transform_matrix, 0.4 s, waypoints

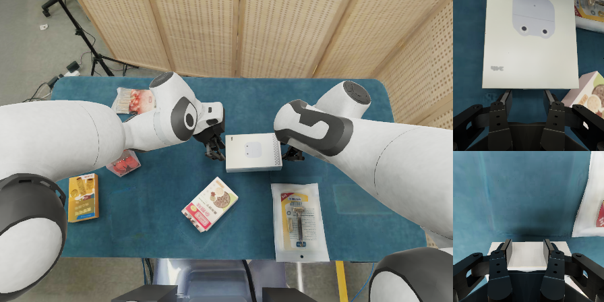R 533 -215 95, -1 26 -97, -100 -4 0, 42. L 529 -1 75, -22 -43 -87, -97 -1 25, 43. Camera 223 -28 847, 37 1 -93, 2 -100 0
right matrix: 0.036 -0.999 -0.013 0.533 -0.966 -0.038 0.257 -0.215 -0.257 0.003 -0.966 0.095; gripper: 0.042
left matrix: 0.123 -0.967 -0.223 0.529 -0.901 -0.015 -0.433 -0.001 0.415 0.254 -0.874 0.075; gripper: 0.043

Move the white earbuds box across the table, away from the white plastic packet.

right matrix: 0.047 -0.999 -0.024 0.549 -0.957 -0.052 0.284 -0.145 -0.285 0.010 -0.958 0.087
left matrix: 0.140 -0.967 -0.213 0.546 -0.872 -0.019 -0.490 0.005 0.470 0.254 -0.845 0.087; gripper: 0.042
